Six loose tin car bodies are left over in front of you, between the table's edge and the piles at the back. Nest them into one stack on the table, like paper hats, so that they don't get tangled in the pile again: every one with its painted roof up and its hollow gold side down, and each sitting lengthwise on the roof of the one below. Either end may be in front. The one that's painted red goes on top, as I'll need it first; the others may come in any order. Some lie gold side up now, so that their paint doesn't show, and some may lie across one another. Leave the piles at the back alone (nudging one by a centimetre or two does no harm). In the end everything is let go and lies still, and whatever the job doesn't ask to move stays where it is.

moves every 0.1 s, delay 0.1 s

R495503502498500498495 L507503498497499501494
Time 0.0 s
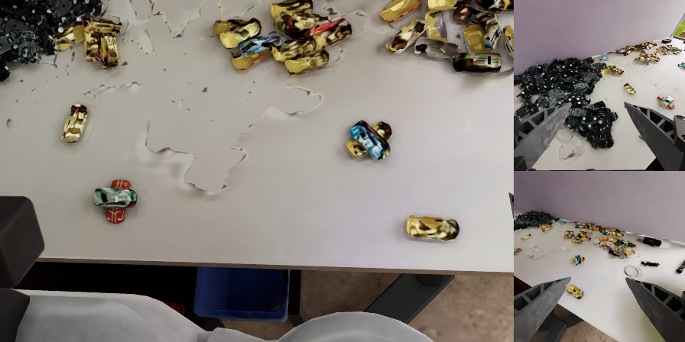C565 R551665317472558576594501534082e547597201 L331668354544559568585499447083e334604244

R490505504495499496494 L514506497493498502494
R477513511488497491488 L529513500485497504488
R469519518483496487488 L539520503479495506488
R460521525482493487488 L548523507479496507488
R459522528482492487489 L549525509479495507490
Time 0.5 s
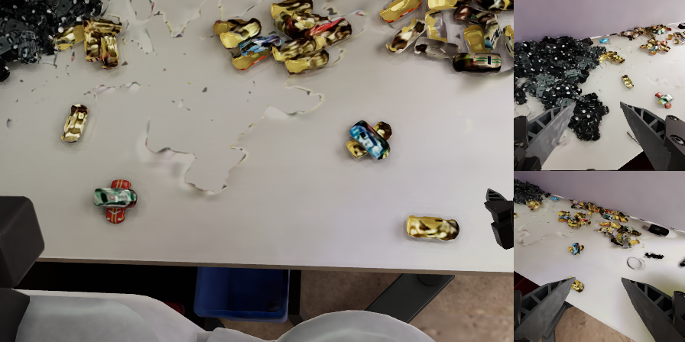C565 R545672322481576562593494535067e554596210 L342676354533577554589493456068e333601248

R459523531483492488488 L549527510479495508488
R459523532483491488489 L549527512480496508489
R462524532483491488488 L547528511480496509488
R464523533483491488490 L544530510480496510491
R467524532483491487489 L542531510481496511494
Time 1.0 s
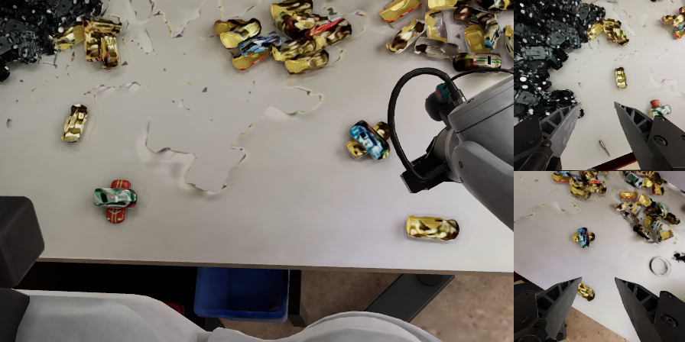C565 R527685335494594532589491545047e569594253 L365689360517595526595491472050e334589279

R467525532483490487492 L542532510482495511500
R466527531483491489500 L540528511485496509500e556492576
R466528531483492490500 L536526510487497508500e560496564
R469526527485493492500e436498572 L521518508493500507500
R471523523488494493500e437500556 L515513505498501503500
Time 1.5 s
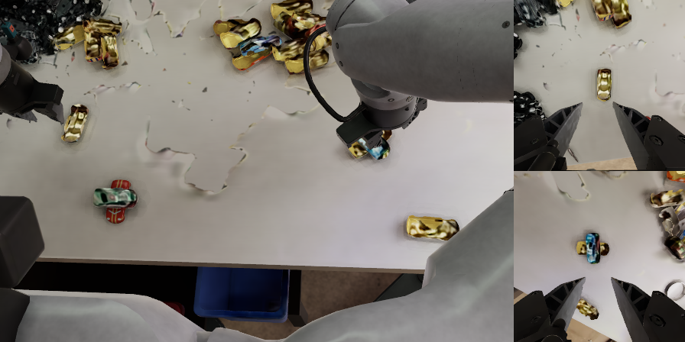C565 R512697349508600502582492557038e553586302 L384702365502600501598498483047e356582315

R483515518495496495500 L506508501
R486510512 L503503501e513492508
R494507504e485497509 Le512490507
R497503502e489495506 L497499501
R502499502
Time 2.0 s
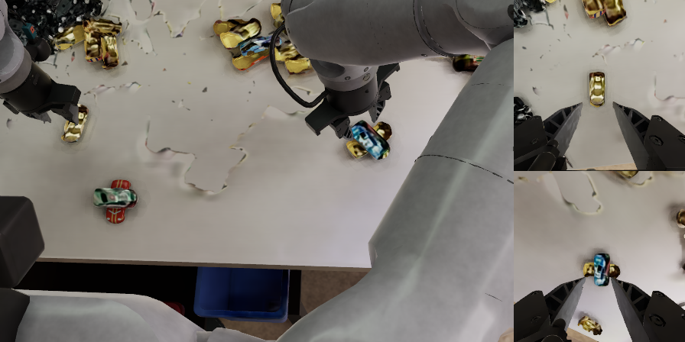C565 R505704355513599495579493561038e536587316 L387705365500600500598499482047e363581320

R500499502
hold
hold
hold
hold
hold
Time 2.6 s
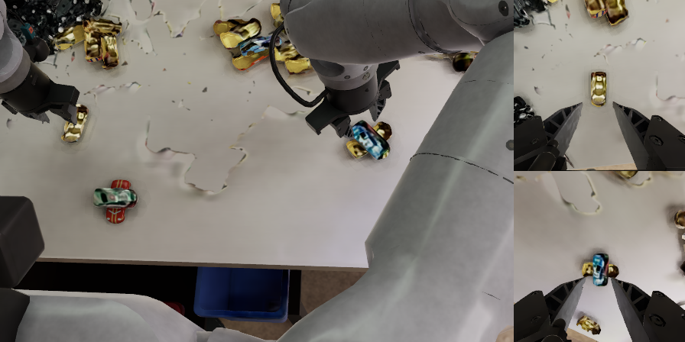C565 R505703356513599495579493561038e535586317 L387705365500600500598500482047e363582320

hold
R503506499 L501506500
R505512498501501499500 L501513500
R506518496e490502506 L500519498
R505520495e486501507 L500520499e516508510
R504515498500499498494 L501518499500500500494e518505511
R502512499500499499494 L497515499499501502494
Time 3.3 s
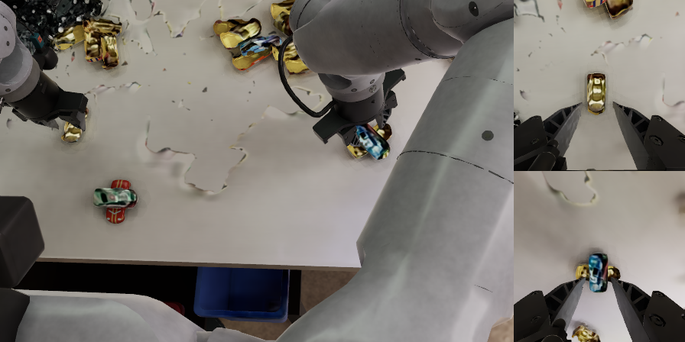C565 R507710355514599496579491560037e532587318 L388711365501600500599499483046e366584322

R500509497499500500488 L498509498499500501488
R501505497499500500488 L499504499500500500488
R500502498500500500490 L499501499500500500488
R500502497500500500494 L499501499500500500488
R500496497500500500494e496492501 L499495498500500500489
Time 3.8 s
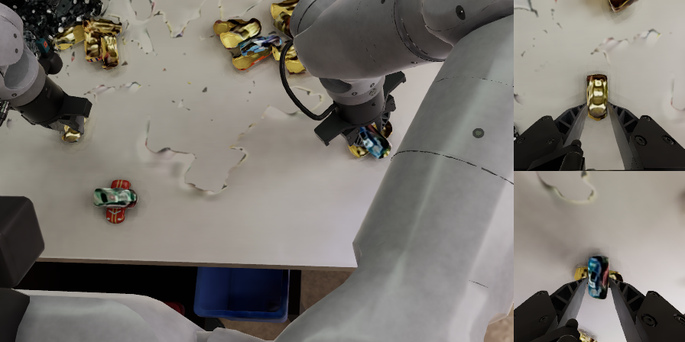C565 R508712356515599497579490560031e531588319 L387714366500600500598500482030e369585324

R500489497499500500494e496485501 L499489498499500500491
R488480496499495501504 L499476501500500500494e502478498
R476475495499490502500 L499468502501500500494e501471496
R458478489498480504500 L499471503501501501504
R446482486498473506500e474479507 L499480502
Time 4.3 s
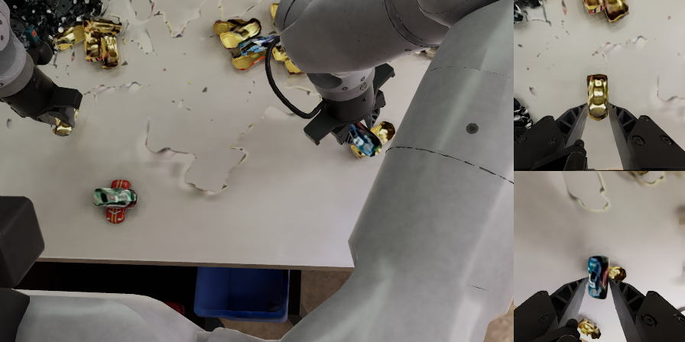C565 R500703353512599497570493571031e527581320 L388704365500600500598500482028e369578323

R439489481498469506500e466482509 L499491500
R441493482499468505500 L499497500
R440499481499469505500
R440503481500469505500
R449508482500475504500 Le505496502
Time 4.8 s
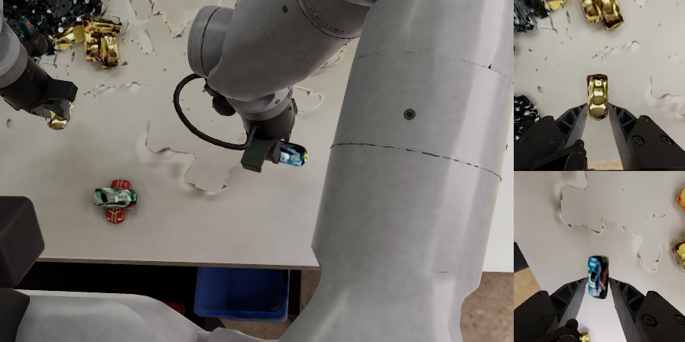C565 R470701346503600501523498597031e513576323 L388702365500600500598500482028e369575322

R458512482499480503500 Le506496502
R472511488499489501500
R481509492499496501500
R491506496
R497503497
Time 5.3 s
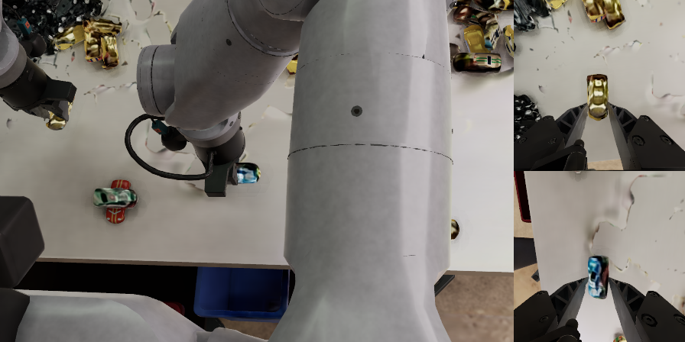C565 R458705342500600500506500600031e504579325 L387702365500600500598500482028e370574322

R499501498
R499501498
R499501498
R499501498
hold
